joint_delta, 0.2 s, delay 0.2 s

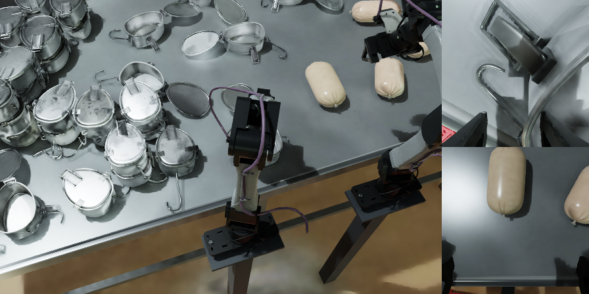R joints -13 75 90 -78 -7 -11, 278 -270 332, 45 1 -89, -1 -100 -1, 90. L joints -29 96 50 -47 0 -66, 217 105 60, -5 2 -100, 61 -79 -5, 38. Camera -392 412 1149, 52 -17 -83, -31 -95 0

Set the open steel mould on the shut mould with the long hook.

L494529475581496498499
